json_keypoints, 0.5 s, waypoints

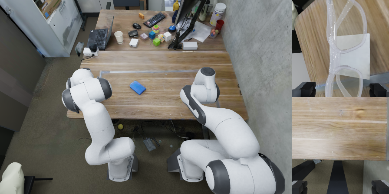R 329 -252 296, -2 -3 -100, 1 -100 3, 78. L 441 526 68, -39 12 -91, 83 -39 -40, 66. Camera -122 47 1192, 46 2 -89, 0 -100 -2
{"right": {"points": [331.9, -248.1, 416.2, 328.5, -202.7, 294.9, 329.5, -300.7, 297.8]}, "left": {"points": [487.3, 511.5, 178.1, 476.4, 509.9, 51.2, 405.4, 542.9, 85.7]}}

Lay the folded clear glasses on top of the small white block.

{"left": {"points": [507.9, 503.6, 265.8, 502.7, 499.9, 136.4, 421.4, 537.6, 175.5]}}
